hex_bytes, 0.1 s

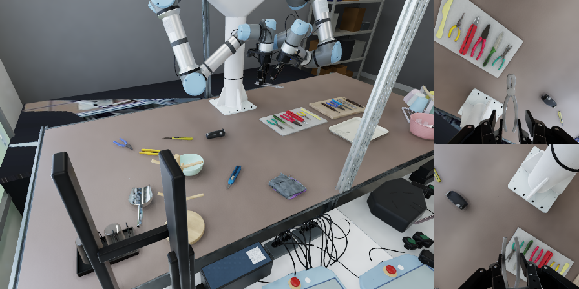R 264 503 1396, 0 100 1, 48 0 88, 38. L 317 480 1368, -29 94 17, -48 1 -88, 58. Camera 789, 0 56 83, 100 0 0

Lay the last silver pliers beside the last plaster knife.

7F78027EA800800800FE880080080080080080057C
